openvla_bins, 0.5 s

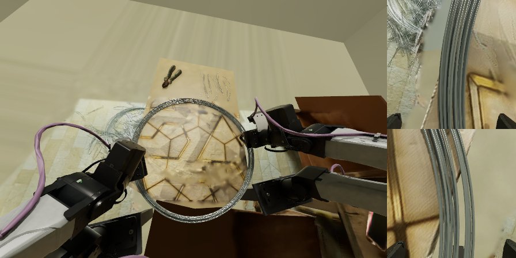R 243 31 555, -23 2 97, 95 -22 23, 66. L -222 124 447, -24 -1 97, 95 -19 23, 65. Camera 504, 11 -47 -88

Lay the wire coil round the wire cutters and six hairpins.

125 130 140 128 128 128 183 126 130 140 128 128 128 183
